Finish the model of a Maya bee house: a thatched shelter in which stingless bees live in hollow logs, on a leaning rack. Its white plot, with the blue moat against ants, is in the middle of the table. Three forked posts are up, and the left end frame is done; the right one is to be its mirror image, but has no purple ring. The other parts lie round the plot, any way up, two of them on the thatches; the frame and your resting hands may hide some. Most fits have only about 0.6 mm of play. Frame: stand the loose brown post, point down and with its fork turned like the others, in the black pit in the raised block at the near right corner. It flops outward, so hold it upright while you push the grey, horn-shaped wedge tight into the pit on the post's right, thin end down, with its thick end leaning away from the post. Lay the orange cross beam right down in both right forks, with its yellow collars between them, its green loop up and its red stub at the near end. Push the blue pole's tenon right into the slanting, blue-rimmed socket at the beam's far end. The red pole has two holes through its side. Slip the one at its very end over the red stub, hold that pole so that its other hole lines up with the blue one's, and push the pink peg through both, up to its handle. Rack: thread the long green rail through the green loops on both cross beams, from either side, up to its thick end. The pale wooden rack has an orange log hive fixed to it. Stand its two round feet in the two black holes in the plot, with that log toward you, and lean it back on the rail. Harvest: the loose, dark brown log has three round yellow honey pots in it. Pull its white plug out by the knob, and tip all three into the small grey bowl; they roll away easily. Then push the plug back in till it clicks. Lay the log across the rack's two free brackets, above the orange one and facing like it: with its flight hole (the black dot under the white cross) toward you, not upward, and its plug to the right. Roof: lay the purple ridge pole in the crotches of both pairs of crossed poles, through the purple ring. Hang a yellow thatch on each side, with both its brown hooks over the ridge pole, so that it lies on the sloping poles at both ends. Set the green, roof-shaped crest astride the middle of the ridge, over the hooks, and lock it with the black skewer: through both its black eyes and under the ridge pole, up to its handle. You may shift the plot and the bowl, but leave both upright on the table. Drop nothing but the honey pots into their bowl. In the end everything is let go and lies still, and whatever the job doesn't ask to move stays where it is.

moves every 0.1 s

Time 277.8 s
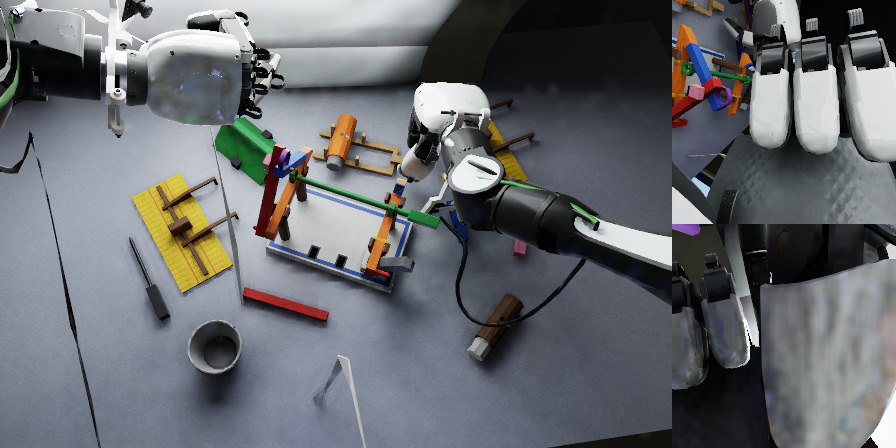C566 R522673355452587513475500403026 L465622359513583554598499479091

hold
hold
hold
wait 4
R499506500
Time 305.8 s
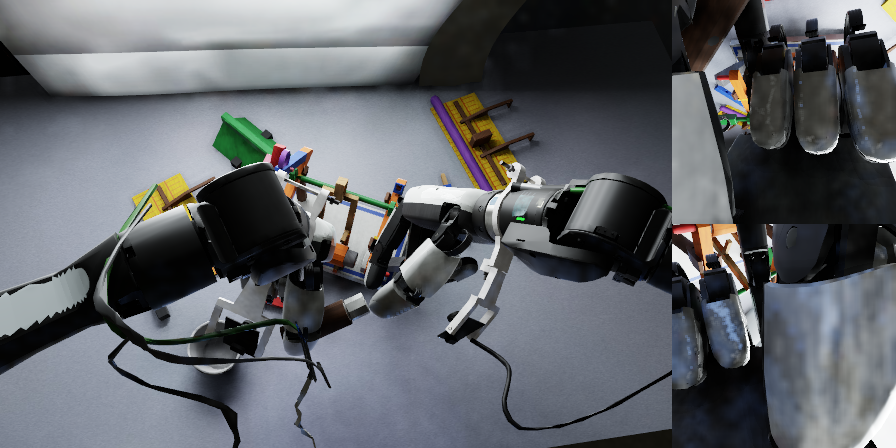C566 R505638294418536456509431428033 L486645284541568440493568573026

R485506491
R486506491
R488505491
R493503494
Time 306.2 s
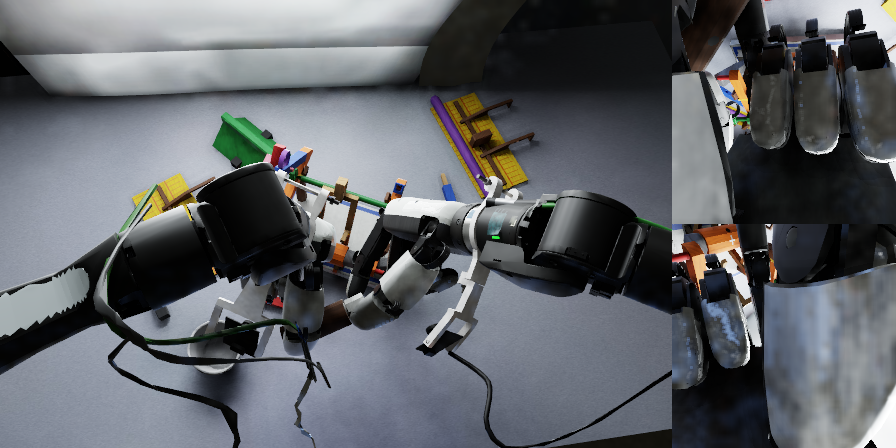C566 R501640291418536455509431428033 L486645284541568440493568573026

R497501496
R499501499500499500464
R499501499500499500464
R500500500500499500481
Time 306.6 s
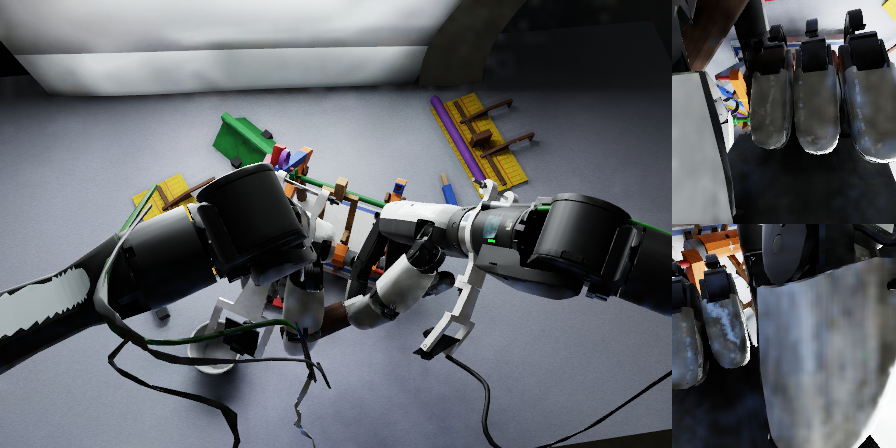C566 R500641290419536454510431428021 L486645284541568440493568573026

R499500500500499500485
R499500500500500500485
R500500500500500500485
R503498503
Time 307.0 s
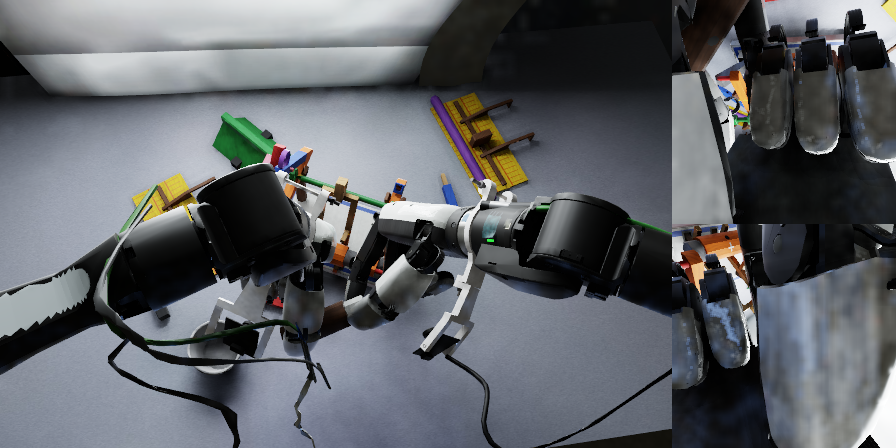C566 R500641290419536453511431429021 L486645284541568440493568573026

R507495506501501500490
R509495507
R511496506
R513496507 L498500500
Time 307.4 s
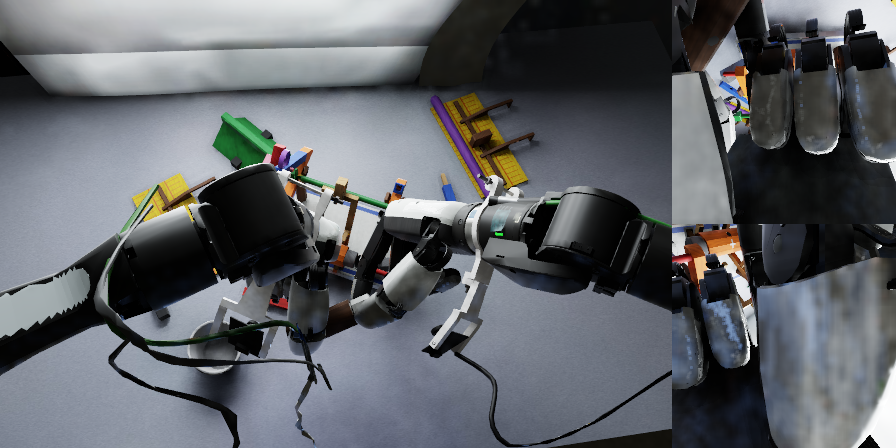C566 R502640290420536452512431429021 L487644284542568440495568573026

R515496508 L496501500
R515496509 L495501500
R513496508
R510497506 L504499500
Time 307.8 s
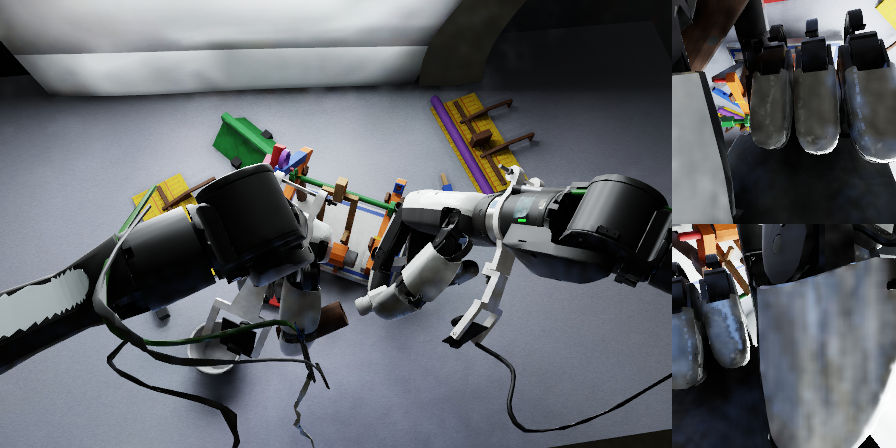C566 R507639293420536453511431428021 L485645284540569440492568573026

R506498505 L504499500
R506498504 L503500499
R507498504
R509498504
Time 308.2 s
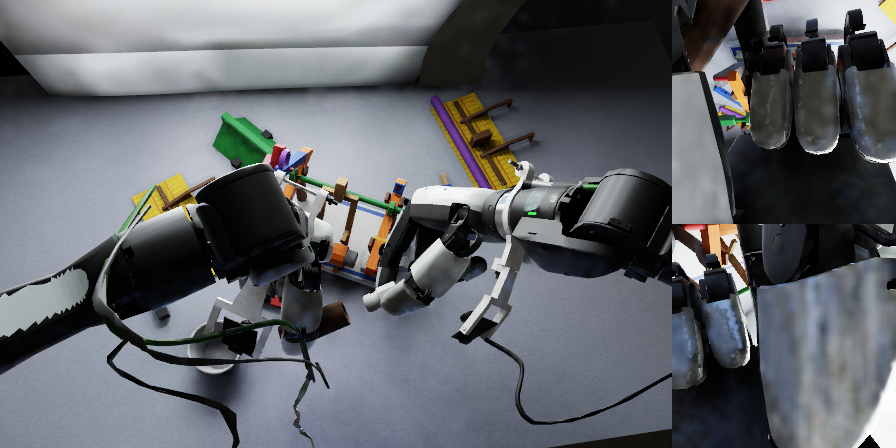C566 R509638293420536453511431428021 L485645284541569440493568573026

R509498505
R506498504
R502498503
hold
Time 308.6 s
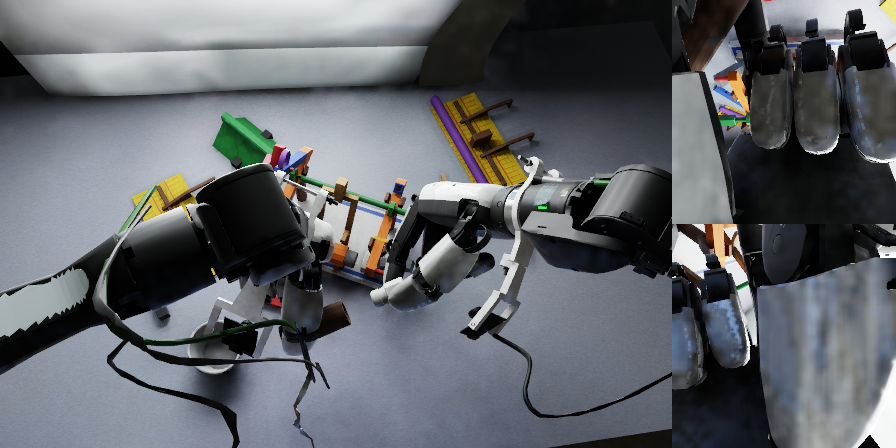C566 R510638294419536453510431428021 L485645284541569440493568573026

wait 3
L487506500
L475512499
L465517497
L461518497
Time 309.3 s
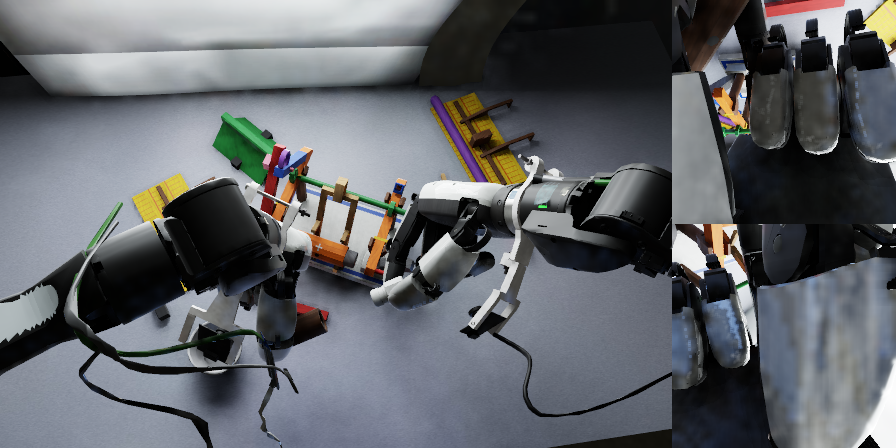C566 R510638295419536454510431428021 L477650283540568439494568573026

L466515498
L466514499
L465515499500498499490
L465516499
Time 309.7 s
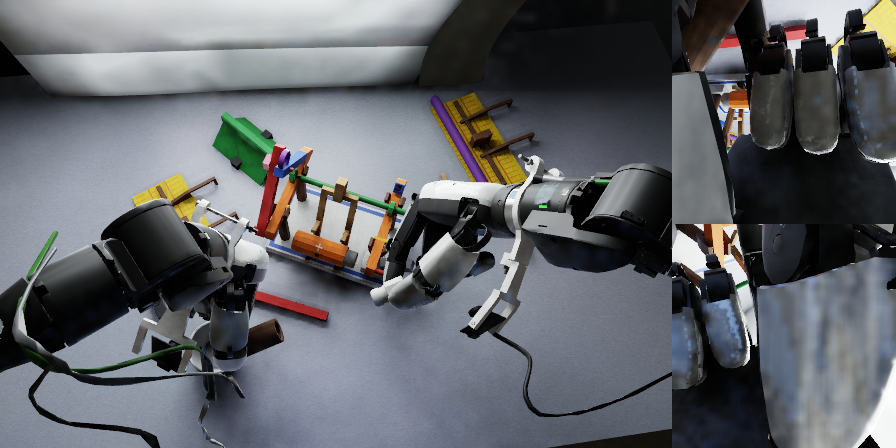C566 R510638295419536454510431428021 L465656281541568439495568573026

L464515499
L465515499
L468514499
L479508500
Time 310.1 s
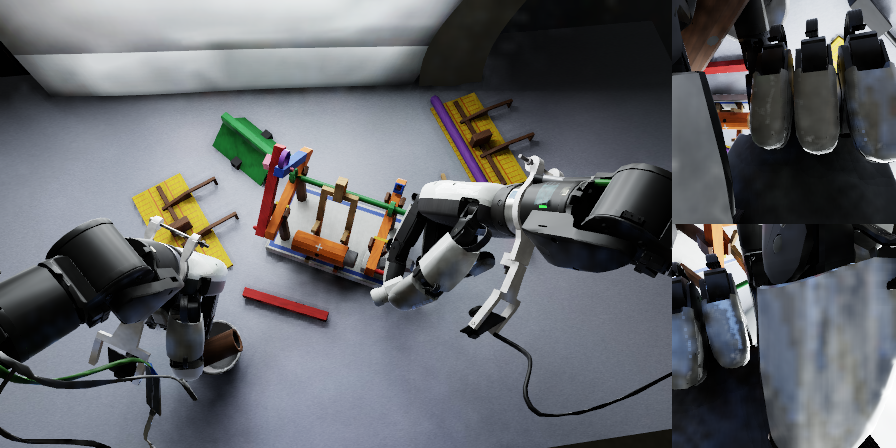C566 R510638295419536454510431428021 L453662280541568439494569572026

L484505501
L484506500
L484507500
L484506500
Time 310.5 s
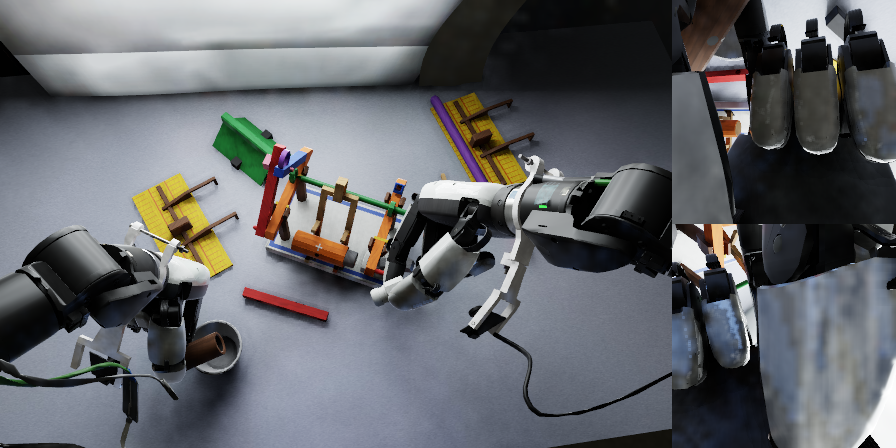C566 R510638295419536454510431428021 L448664280542568439494569572026

L487504501501498500490
L492502500
L492502500
L492502500
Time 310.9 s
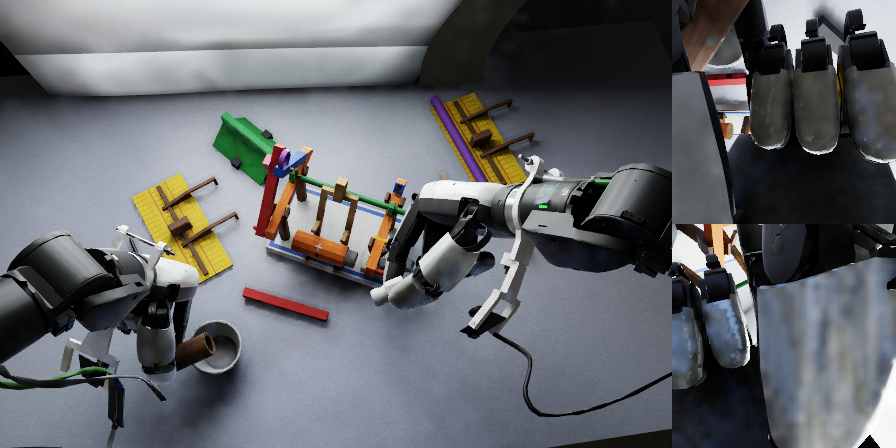C566 R510638295419536454510431428021 L445665280543568440493568573026

L491503500
L491503500
L492502500
L495501501
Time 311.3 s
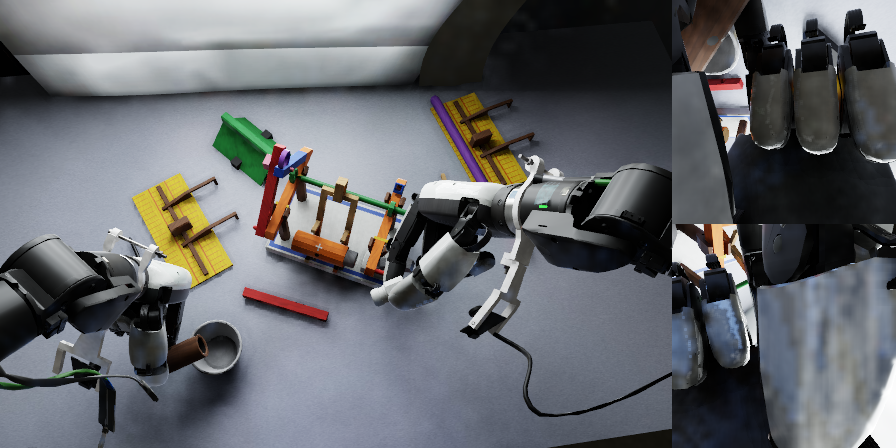C566 R510638295419536454510431428021 L443666279543568440493568573026

L497500501
L498500501
L498500500
L498500500
L498500500
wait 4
L500499501499500505490
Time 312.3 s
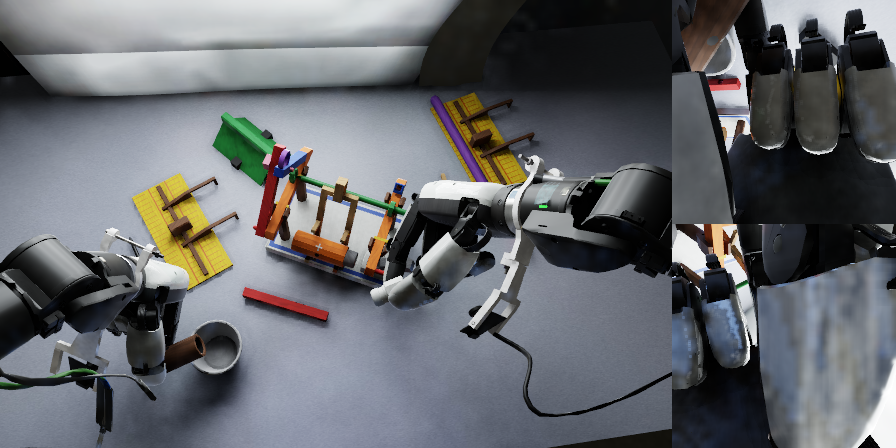C566 R510638295419536454510431428021 L442666280542568441492568573026

L501499502498500509490
L501499501497502511490
L503499501496502511490
L502499500496502512490
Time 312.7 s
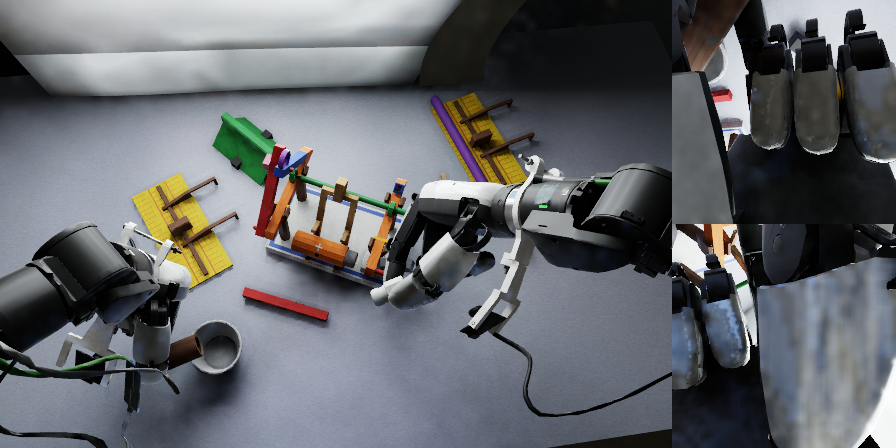C566 R510638295419536454510431428021 L441666280532571437482570569026

L501499501496502512490
L503499500496501511490
L504498501496501511490
L504498501496501511490
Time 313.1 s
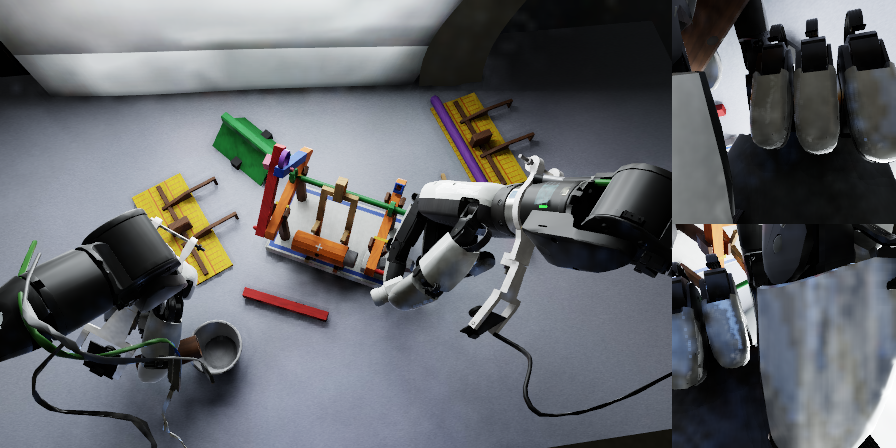C566 R510638295419536454510431428021 L441665280521571433471570566026

L505498501497501511490
L505498501496501511490
L504497501496501511490
L505497502497501510490
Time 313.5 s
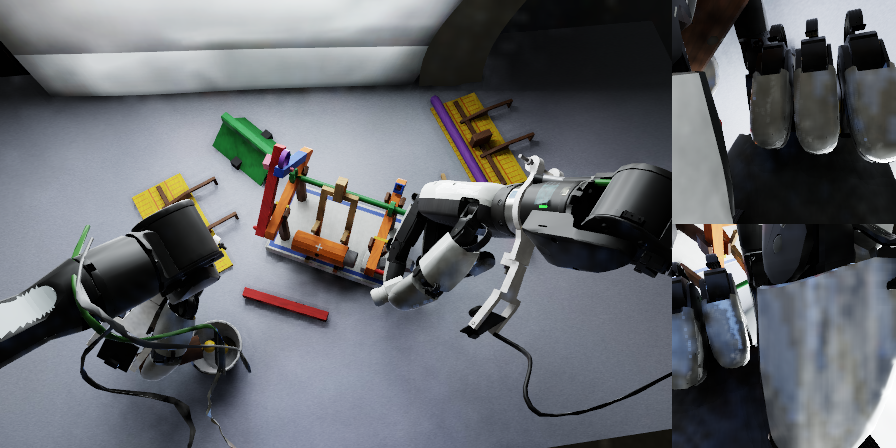C566 R510638295419536454510431428020 L441664280510570429461568562026

L506497502497501510490
L506497502497501510490
L506497502496501509490
L506498501496501509490
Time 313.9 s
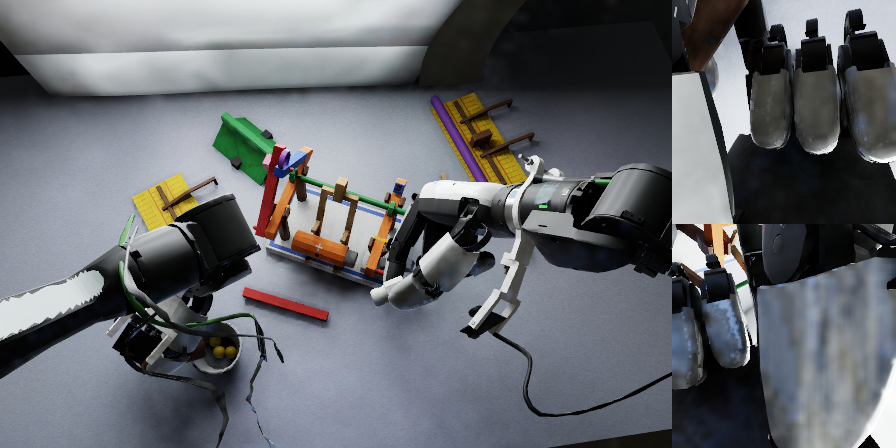C566 R510638295419536454510431428020 L442663281501567426453566559026

L505498500496500510490
L505498500496501510490
L506498501497501510490
L505499501498501506490
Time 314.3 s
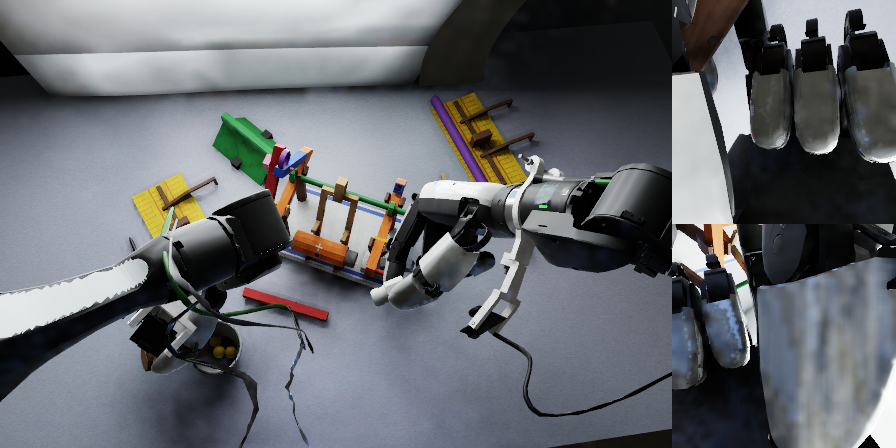C566 R510638295419536454510431428020 L444662281493563423445562556026

L503500500
hold
hold
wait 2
L500501500503500492490
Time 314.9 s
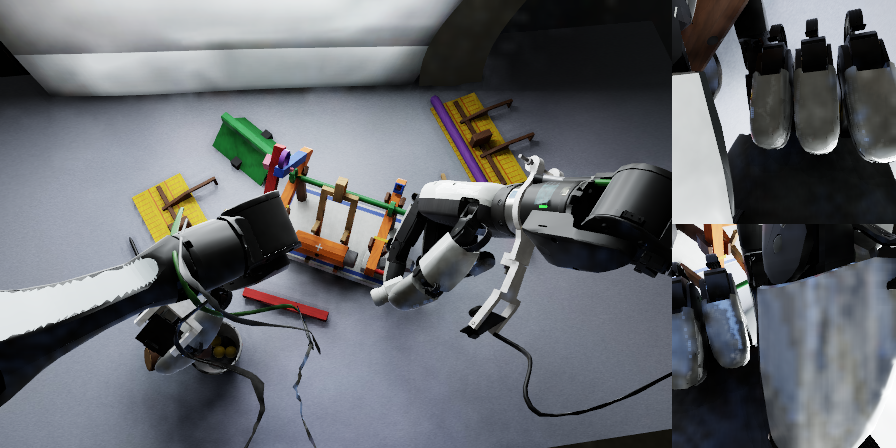C566 R510638295419536454510431428020 L444662281492563423446562556026

L499503500506499484490
L495504498506499481490
L492505497506499482490
L492505497507499482490
